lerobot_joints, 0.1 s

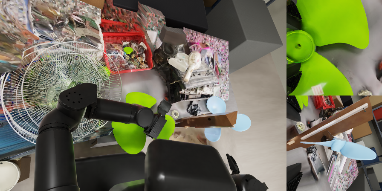R joints 92 -30 -23 -104 -83 -47 46, 78 -524 175, 98 2 -22, -5 -94 -32, 82. L joints 110 174 78 -100 130 22 71, 279 -153 52, 22 -18 -96, -59 -81 2, 66. Camera 146 196 923, 29 -36 -88, -11 -93 35
{"right_j1.pos": 92.2, "right_j2.pos": -30.0, "right_j3.pos": -23.0, "right_j4.pos": -103.8, "right_j5.pos": -82.6, "right_j6.pos": -46.9, "right_j7.pos": 46.4, "right_grip.pos": 100, "left_j1.pos": 110.1, "left_j2.pos": 174.3, "left_j3.pos": 77.8, "left_j4.pos": -99.5, "left_j5.pos": 129.7, "left_j6.pos": 22.4, "left_j7.pos": 70.9, "left_grip.pos": 80}

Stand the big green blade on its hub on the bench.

{"right_j1.pos": 92.2, "right_j2.pos": -30.0, "right_j3.pos": -23.0, "right_j4.pos": -103.8, "right_j5.pos": -82.6, "right_j6.pos": -46.9, "right_j7.pos": 46.4, "right_grip.pos": 100, "left_j1.pos": 110.4, "left_j2.pos": 174.4, "left_j3.pos": 77.5, "left_j4.pos": -99.3, "left_j5.pos": 129.4, "left_j6.pos": 22.4, "left_j7.pos": 70.7, "left_grip.pos": 48}
